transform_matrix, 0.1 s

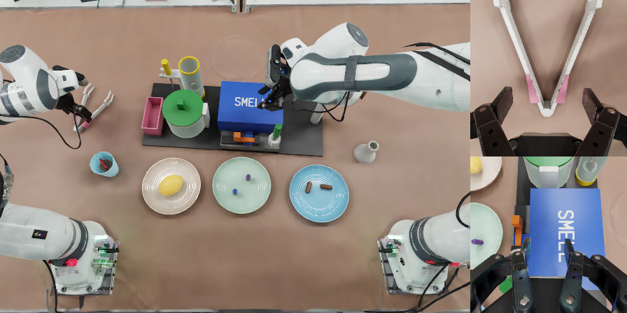R 416 -50 200, 4 54 -84, 100 -7 -1, 46. L 442 606 41, 0 -1 -100, -39 -92 1, 82. Camera -81 26 1034, 34 1 -94, 0 -100 -1
right matrix: 0.064 0.997 0.035 0.416 0.836 -0.073 0.543 -0.050 0.545 -0.006 -0.839 0.200; gripper: 0.046
left matrix: 0.921 -0.391 0.000 0.442 -0.391 -0.921 -0.007 0.606 0.003 0.006 -1.000 0.041; gripper: 0.082

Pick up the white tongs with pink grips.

right matrix: 0.064 0.997 0.036 0.416 0.837 -0.073 0.543 -0.050 0.544 -0.005 -0.839 0.200; gripper: 0.047
left matrix: 0.920 -0.393 -0.003 0.442 -0.393 -0.920 -0.002 0.607 -0.002 0.003 -1.000 0.027
